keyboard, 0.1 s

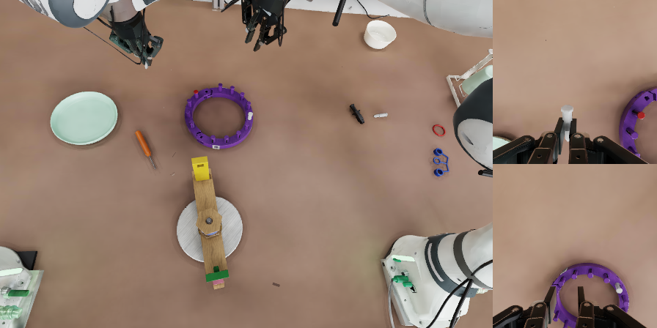R 71 505 574, -19 98 -1, 72 13 -68, 29. L -221 566 543, 5 99 14, 99 -3 -14, 10. Camera 706, 10 92 39, 99 -10 0

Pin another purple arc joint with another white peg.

R> a8 s14 k1 q3 j6 x1 L> d20 r1 s11 i1 e7 l1 x10
